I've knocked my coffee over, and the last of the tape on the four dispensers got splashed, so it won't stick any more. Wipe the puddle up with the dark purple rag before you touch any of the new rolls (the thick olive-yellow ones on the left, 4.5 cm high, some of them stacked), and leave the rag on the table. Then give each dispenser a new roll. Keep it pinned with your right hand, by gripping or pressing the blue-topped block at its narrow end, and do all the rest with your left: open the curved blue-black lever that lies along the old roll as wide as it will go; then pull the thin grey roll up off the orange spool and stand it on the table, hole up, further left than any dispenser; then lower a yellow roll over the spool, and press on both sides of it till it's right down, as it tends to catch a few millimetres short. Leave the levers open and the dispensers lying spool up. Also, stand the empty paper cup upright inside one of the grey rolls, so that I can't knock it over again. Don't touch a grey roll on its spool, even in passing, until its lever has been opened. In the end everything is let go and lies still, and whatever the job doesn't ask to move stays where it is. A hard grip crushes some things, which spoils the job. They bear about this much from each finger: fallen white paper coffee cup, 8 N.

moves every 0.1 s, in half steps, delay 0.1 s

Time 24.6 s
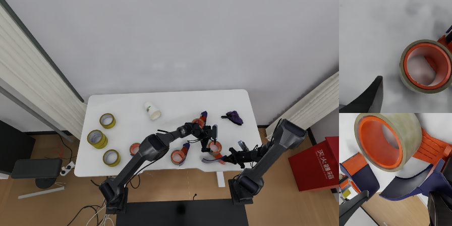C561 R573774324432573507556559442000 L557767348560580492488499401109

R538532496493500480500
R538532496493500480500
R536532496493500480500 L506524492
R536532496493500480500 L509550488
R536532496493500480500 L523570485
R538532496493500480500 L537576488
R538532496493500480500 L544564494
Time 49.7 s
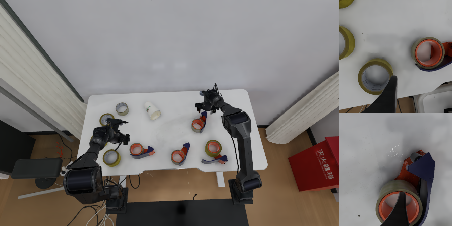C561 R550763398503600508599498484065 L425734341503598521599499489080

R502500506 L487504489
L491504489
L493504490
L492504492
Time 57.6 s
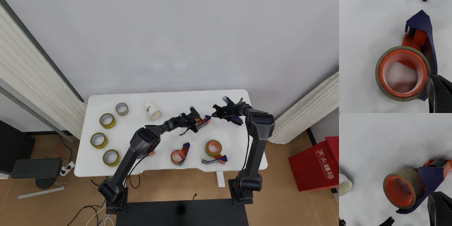C561 R561763393448582525572558461000 L534768381555576535554499416000

R490516507
R477536515
R471552520
R475560525
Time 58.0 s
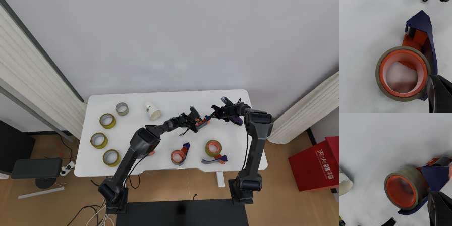C561 R557767393446581523571558461000 L534768381555576535554499416000

R487558521 L518502509
R497554518 L535506518
R503540514 L557512527
R507524512 L568518530
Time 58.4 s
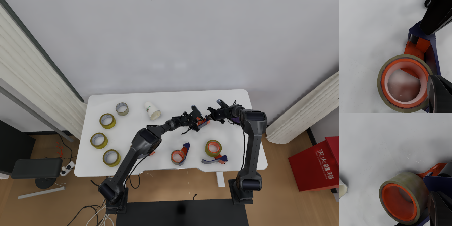C561 R554775394446581523571558461000 L540768385555575537555500417000

R508518506500500494500 L563522525
R508522496498500494500 L553522521
R511546477490498491500 L532530510
R516570457485496487500 L514538503
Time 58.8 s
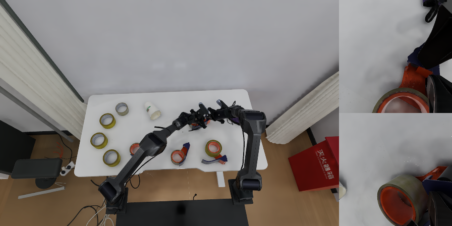C561 R554775395446581524571559461000 L550771390555575536555500416000

R516566461487496487500 L500530498
R514562461487496489500 L496518496
R514562461487496489500 L498504498
R514562461487496489500
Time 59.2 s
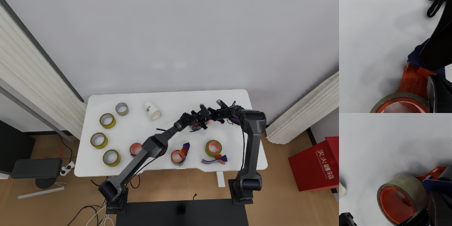C561 R554775395446581524571559462000 L550775390555576535555500416000

R514560461487496489500
R514560461487496489500
R514560463487496489500
R514562461487498489500
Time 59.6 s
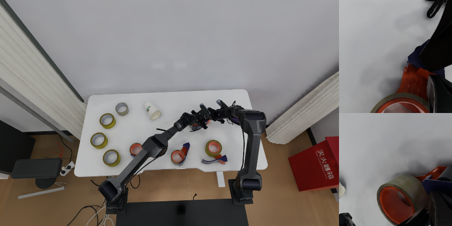C561 R554775395446581524572559462000 L550775390554576535554499416000

R514562461487498489500
R514560463487498489500
R514560463487498489500 L498506502
R514560463487498489500 L498516502
R514560463487498489500 L498514500
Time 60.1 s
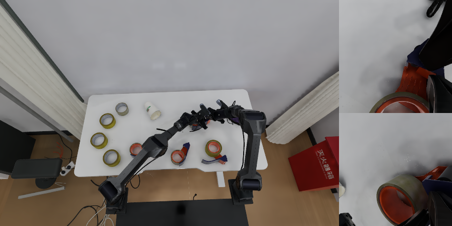C561 R554775395446581524572558462000 L550776390554576535554499416000

R514560463487498489500 L498510502
R514562461487498489500 L498502494500504502500
R514560461487498489500 L499498486498510504500
R514560463487498489500 L497494476494514506500
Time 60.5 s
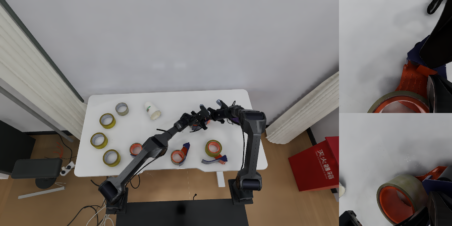C561 R554775395446581524572558462000 L550777389554577533553500415000

R514560463487498489500 L500486470492516508500
R514560463487498489500 L498492464492516508500
R514560463487498489500 L496504456492516508500
R514560463487498489500 L499510450496508502500
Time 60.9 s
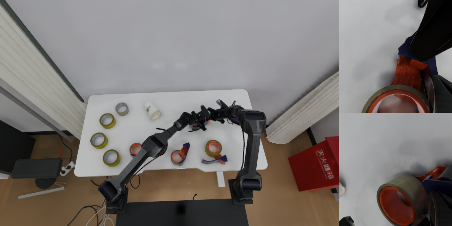C561 R554775395446581524572558462000 L549776386553581527547499412000

R514562463487498489500 L505514444500500496500
R514562463487498489500 L509512444502494492500
R514562463487498489500 L513510445504492492500
R514562463487498489500 L527508443506488492500
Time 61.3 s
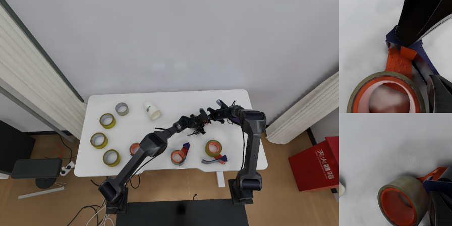C561 R554775395446581523572559462000 L548777379554579530550499413000

R514562463487498489500 L539506446506486492500
R514562463487498489500 L534500464504490492500
R514560463487498489500 L523492481504496494500
R514562463487500489500 L504464498
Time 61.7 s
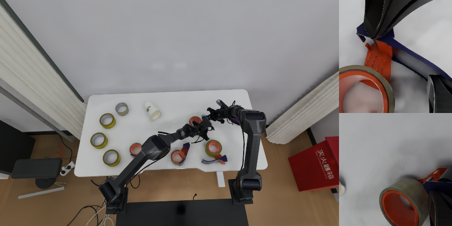C561 R554775395446581523572558463000 L552779373554577534554499416000

R516562463487500489500 L498440506
R516560463487498489500 L479430517502500500514
R516560465487498489500 L461436524500500504510
R516560463487500489500 L440460529496498508531
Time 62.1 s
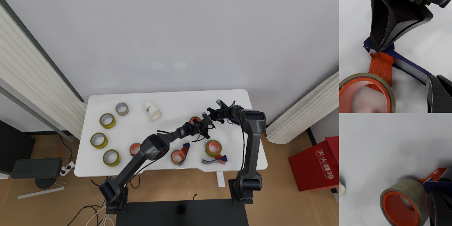C561 R554775395446581523572558463000 L551769374554576535554500416010

R516562463487500489500 L432480532493500510524
R516560463487500489500 L430488532493500510537
R516560465487500489500 L434490528493500510525
R516560465487500489500 L436486527494500508537
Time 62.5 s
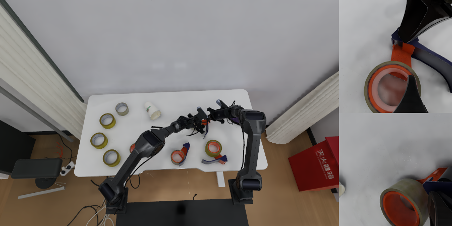C561 R554775395446581523572558463000 L540766380550580533555500416056

R516560465487500489500 L438486527494500508526
R516560463487498489500 L441488525494500508537
R516560463487500489500 L443490525494500508525
R516560463487500489500 L461506520496500506516
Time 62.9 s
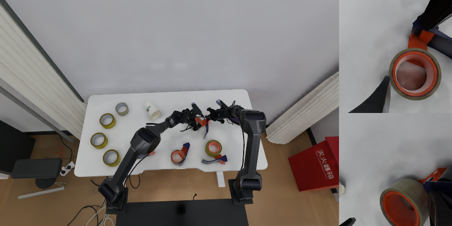C561 R554775395446581523572558463000 L531764385547583530555500416104

R514560463487498489500 L477522517498502504505
R516560465487498489500 L493518510
R516560465487500489500 L498514504
R516562463487500489500 L498508500
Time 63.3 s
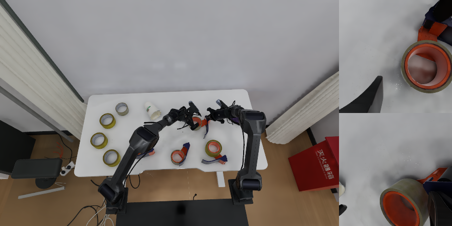C561 R554775395446581523572558463000 L529766386545584530554500416109

R514562463487498489500
R516560463487500489500
R516560463487500489500
R516560463487500489500
R516560465487500489500
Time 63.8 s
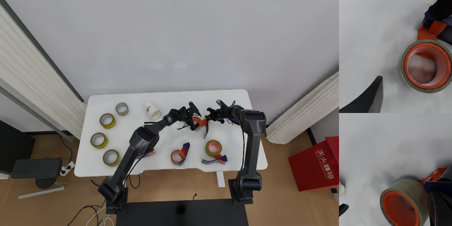C561 R554775395446581523572558463000 L529766386546584529554500416109

R516560465487498489500
R516560465487500489500
R516560463487500489500
R514560463487498489500
R514560463487498489500 L508526496
R516560465487500489500 L516552493
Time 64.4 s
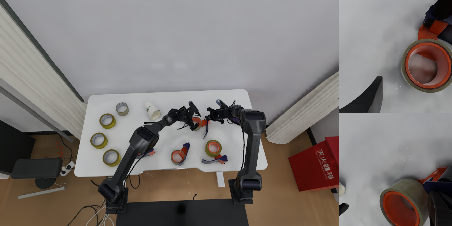C561 R554775395446581523572558463000 L529767387546584529554500416109

R516560463487500489500 L528572500
R516560463487500489500 L538576508
R516560463487500489500 L543566514
R516560465487498489500 L541556516
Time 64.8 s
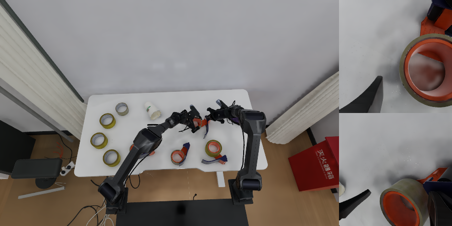C561 R554775395446581523572558463000 L533780388546584529554499416109

R516560465487500489500 L526534509
R516560465487500489500 L514516501
R514562463487498489500 L506502496500500502492
R516560463487498489500 L506496498500500500492
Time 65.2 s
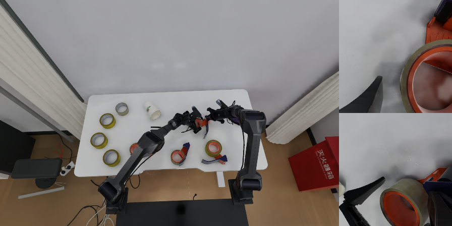C561 R554775395446581523572558463000 L535785389545584529554499416106

R516560463487500489500 L506496498500500500491
R516560463487500489500 L506496496500500500495
R516562463487500489500 L504498496500500500490
R516560465487500489500 L502500496500500500491
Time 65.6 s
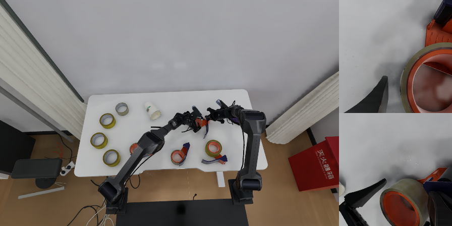C561 R554775395446581523572558463000 L536784389546584529554499416094

R516560465487498489500 L502500498500500500481
R516560465487500489500 L500500500500500500485
R516560463487500489500 L496500504500500500492
R516562463487498489500 L496500504500500500492
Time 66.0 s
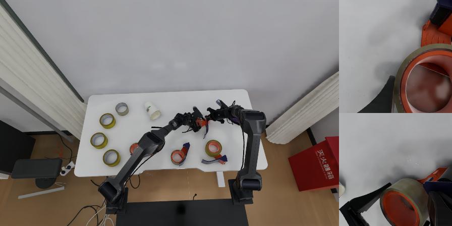C561 R554775395446581523572558462000 L537784388546584528554499416083

R516560463487498489500 L496474504500500500467
R516560463487498489500 L496450504500498500467
R516562463487500489500 L496414502500498500468
R516562463487500489500 L496386504
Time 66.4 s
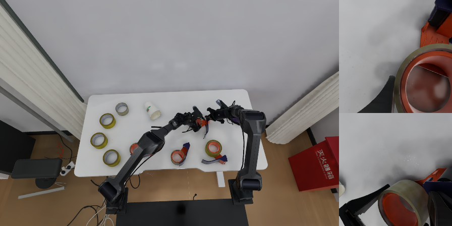C561 R554775395446581523572558462000 L536780388545585528554499416083

R516560463487498489500 L460384494504498504490
R516560465487500489500 L421396482505496510490
R516560465487500489500 L379428471505494516490
R516560463487500489500 L361448472509494519490
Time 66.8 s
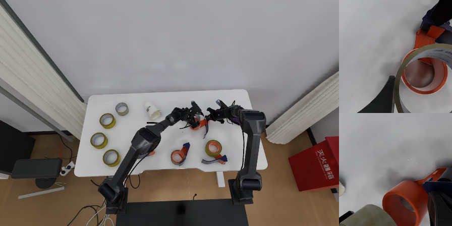C561 R554775394446581523572558462000 L526763385540587529555502417083

R518560463487498489500 L353460474511492519490
R518562463487498489500 L351462472511494517490
R518560465489498489500 L351470474511492517490
R518560463487500489500 L351476474511492515490
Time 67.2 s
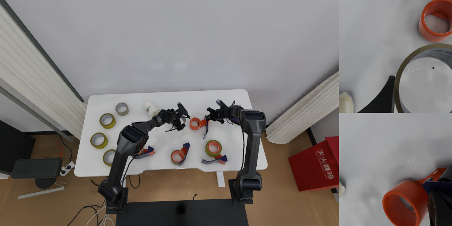C561 R554775394446581523572558462000 L501757379529590534558511419083

R516560463487498489500 L351490476513492515490
R518560465489498489500 L349500476515490513490
R518560465489498489500 L359510478513490511490
R518562463487498489500 L371514483514490509490
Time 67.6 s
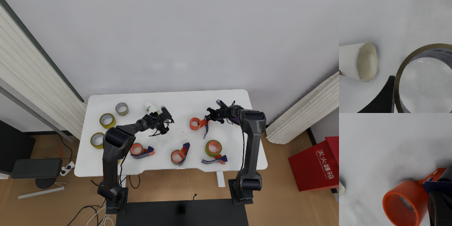C561 R554775394446581523572558462000 L475757374519590540560522423083

R518560465487498489500 L387516486512490505490
R518560465487500489500 L397516486510490501490
R516560463487500489500 L387520486506486494490
R518560463487498489500 L373526483505480488490
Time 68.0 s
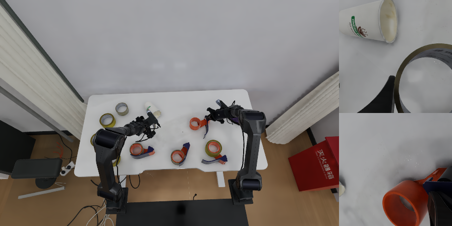C561 R554775394446581523572558462000 L456760370514588545565526429083

R518560463487498489500 L363530479499476480490
R518560465489500489500 L361532474498472472490
R518560463487500489500 L363536471494470466490
R518560463487498489500 L364540469494468464490
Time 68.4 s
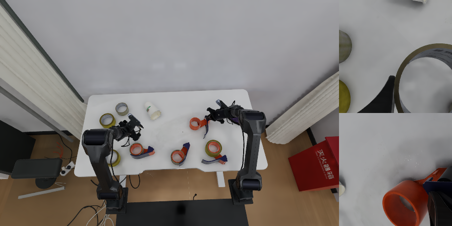C561 R554775394446581523572558462000 L431765368516586548579518441083

R518560467489498489500 L383560470494472464490
R518560465489500489500 L403576473496476466490
R516560463487498489500 L443582487499486476490
R518560465489498489500 L474578499501494486490
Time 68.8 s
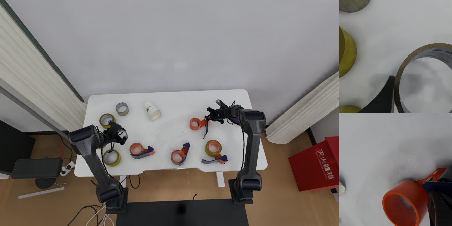C561 R554775394446581523572558462000 L413777362523585548589500455083

R518560467489500489500 L496562504502502494490
R518560463487498489500 L502550508
R518560465489498489500 L502528508
R518560465489500489500 L502512508
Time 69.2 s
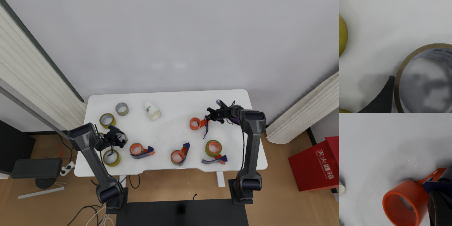C561 R554775394446581523572558462000 L413785362526584547589498454083

R518560463487500489500 L500504504
R518560465489500489500 L502504502
R518560467489500489500 L502504502502498500521
R518560467489500489500 L502504502502498500521
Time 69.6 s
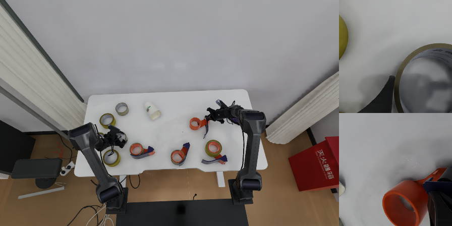C561 R554775394446581523572558463000 L412786363526584548589499454086

R518560467489500489500 L498482498500498500517
R518560467489500489500 L498456494
R518560467489500489500 L492430466500496498500
R518560467489500489500 L483420437498494500500
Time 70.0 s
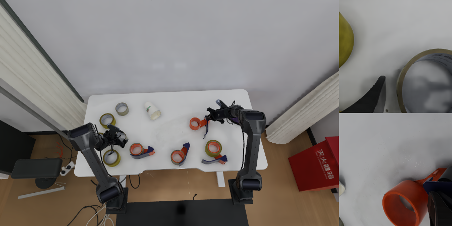C561 R554775394446581523572558463000 L412780363525583550589500455103

R518560467489500489500 L472434396498486500508
R518560467489500489500 L467452374498480500508
R518560467489500489500 L465462362498478500509
R518560467489500489500 L465464362500478502506
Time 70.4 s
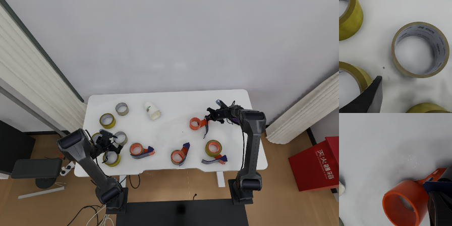C561 R554775394446581523572558463000 L406771344521584551594498465112

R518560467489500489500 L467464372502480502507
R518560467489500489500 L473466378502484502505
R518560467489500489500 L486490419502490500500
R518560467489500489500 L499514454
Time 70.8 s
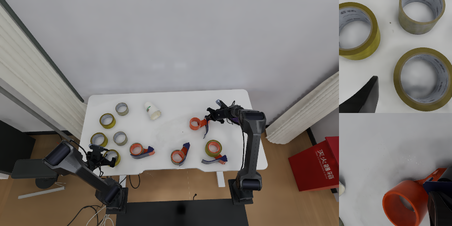C561 R554775394446581523572558463000 L399766325513583554598499478119

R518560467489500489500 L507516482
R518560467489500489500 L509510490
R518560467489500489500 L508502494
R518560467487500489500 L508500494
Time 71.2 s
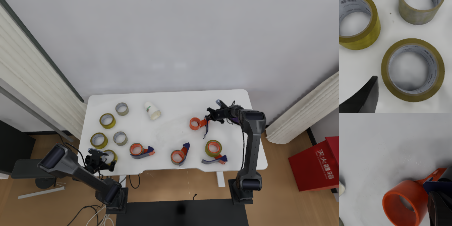C561 R554775394446581523572558463000 L399768323513583554597500477119

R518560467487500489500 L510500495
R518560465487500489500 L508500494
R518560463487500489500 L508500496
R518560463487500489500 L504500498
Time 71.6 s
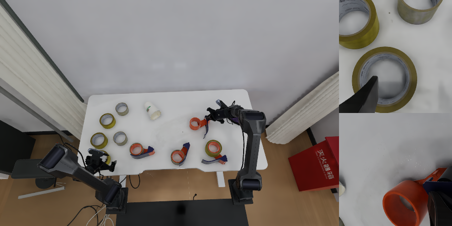C561 R554775394446581523572558462000 L400768323513583554597499477119

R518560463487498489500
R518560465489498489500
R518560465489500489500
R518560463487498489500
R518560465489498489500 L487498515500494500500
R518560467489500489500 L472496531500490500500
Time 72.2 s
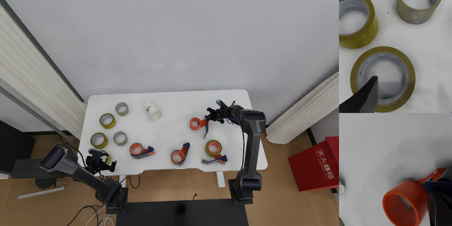C561 R554775394446581523572558462000 L400768323513583554597499477119

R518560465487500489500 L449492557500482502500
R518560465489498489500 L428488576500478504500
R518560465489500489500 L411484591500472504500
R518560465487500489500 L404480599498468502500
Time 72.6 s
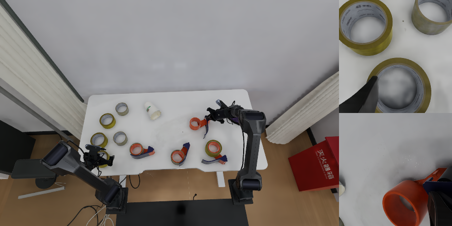C561 R554775394446581523572558463000 L392767333508583555599498488119

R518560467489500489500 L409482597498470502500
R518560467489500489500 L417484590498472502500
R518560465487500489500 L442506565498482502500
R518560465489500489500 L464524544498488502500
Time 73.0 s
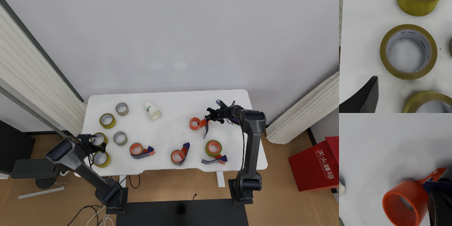C561 R554775394446581523572558463000 L379765347499583556600498504119

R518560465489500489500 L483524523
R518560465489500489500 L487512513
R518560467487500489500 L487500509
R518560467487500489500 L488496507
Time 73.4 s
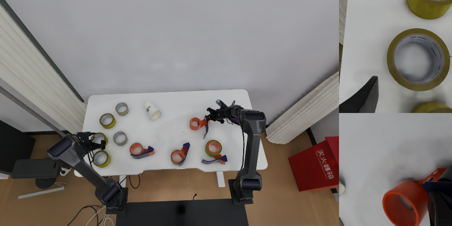C561 R554775394446581523572558463000 L378769349499583555600497506119

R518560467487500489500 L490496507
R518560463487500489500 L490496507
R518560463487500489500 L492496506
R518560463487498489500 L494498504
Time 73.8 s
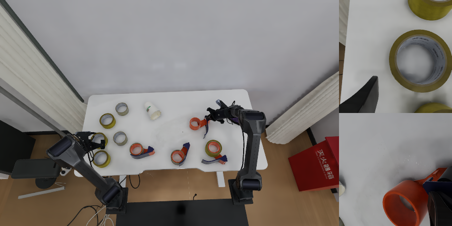C561 R554775394446581523572558462000 L377769350498584555600498506119

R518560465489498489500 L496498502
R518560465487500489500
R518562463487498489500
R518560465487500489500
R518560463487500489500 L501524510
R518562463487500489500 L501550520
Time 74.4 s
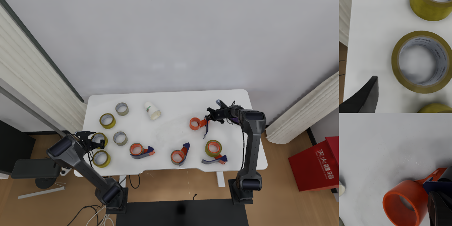C561 R554775394446581523572558462000 L377769350497583555600499506119

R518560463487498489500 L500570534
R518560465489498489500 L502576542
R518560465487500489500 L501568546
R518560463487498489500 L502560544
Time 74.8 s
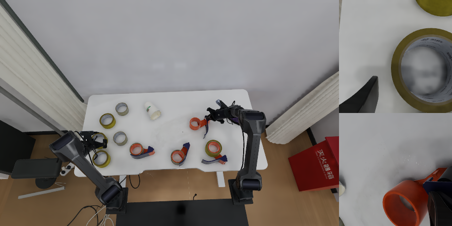C561 R554775394446581523572558462000 L377781355497584553600500506119

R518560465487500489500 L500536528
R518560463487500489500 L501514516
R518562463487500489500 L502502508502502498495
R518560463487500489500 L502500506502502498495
